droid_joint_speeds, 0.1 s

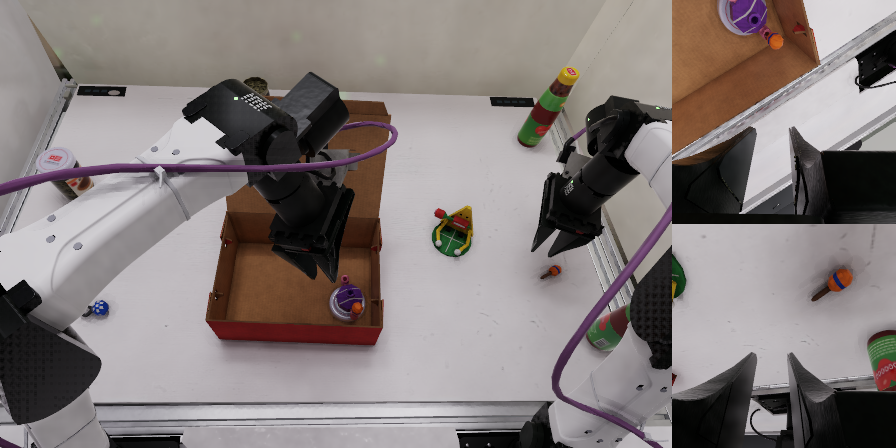R joints -15 109 90 -70 -4 6, 318 -376 96, 2 6 -100, -35 -93 -6, 27. L joints -42 110 110 -76 22 -23, 230 -2 193, -9 -42 -90, -34 -84 42, 30. Camera -1 5 702, 51 -4 -86, -2 -100 4

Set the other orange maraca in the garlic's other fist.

[-0.18, -0.10, -0.24, 0.15, 0.11, 0.51, 0.70, 0.07, -0.03, 0.01, -0.13, -0.03, -0.62, 0.65]
